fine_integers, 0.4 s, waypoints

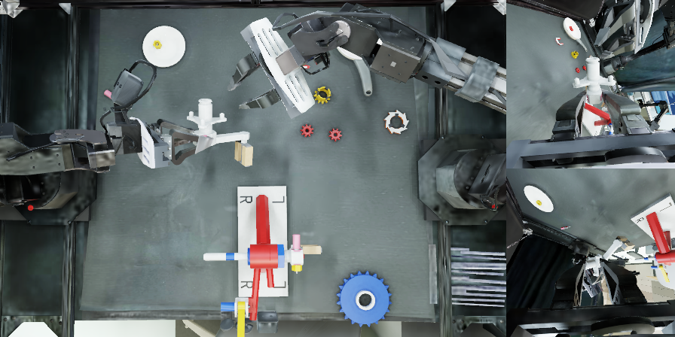R 139 27 238, -21 64 -74, -84 -51 -20, 26. L 69 93 212, 19 -87 -45, -40 -49 78, 28. Camera -21 -3 832, 6 1 -100, 0 -100 -1
13926,2672,23823,-22579,11548,6965,2610,6886,9273,21163,20437,-3146,4505,2834

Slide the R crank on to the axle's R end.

13927,2673,23824,-22579,11548,6965,2690,3700,6127,17725,17129,-7913,6079,0
